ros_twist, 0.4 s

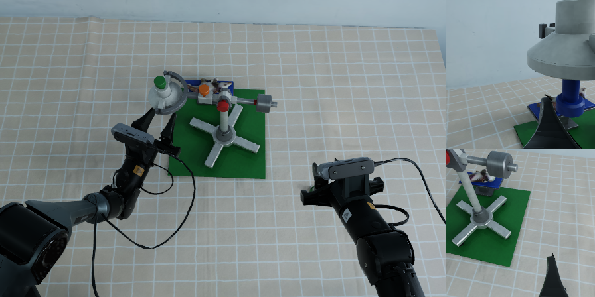R 297 -241 231, 80 17 -58, 20 -98 0, 37. L 447 98 150, 94 -35 0, -35 -94 -1, 42. Camera 32 -47 927, 40 1 -92, 3 -100 0

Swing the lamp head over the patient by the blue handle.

right_twist: {linear: {x: 0.000, y: 0.000, z: 0.000}, angular: {x: 0.00, y: 0.00, z: 0.00}}
right_gripper: {position: 0.038}
left_twist: {linear: {x: 0.029, y: -0.015, z: -0.012}, angular: {x: 0.00, y: 0.00, z: 0.00}}
left_gripper: {position: 0.042}
